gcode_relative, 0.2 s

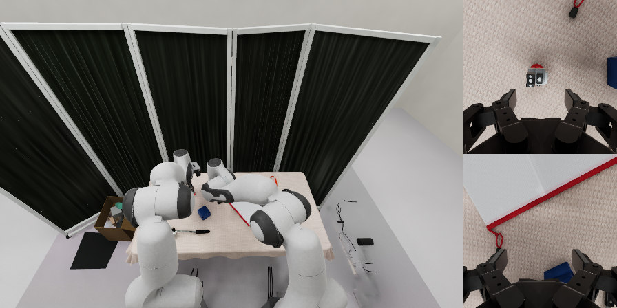R 540 137 109, 2 -2 -100, -97 -26 -2, 83. L 595 333 102, 2 0 -100, -82 -57 -1, 64. Camera -106 30 1158, 70 3 -71, 7 -100 2

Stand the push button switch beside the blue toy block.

T1 G91 G1 X3.1 Y-4.9 Z3.3 A0.3 B-0.2 C-1.8 S83.7
T2 G91 G1 X1.0 Y-2.3 Z-0.6
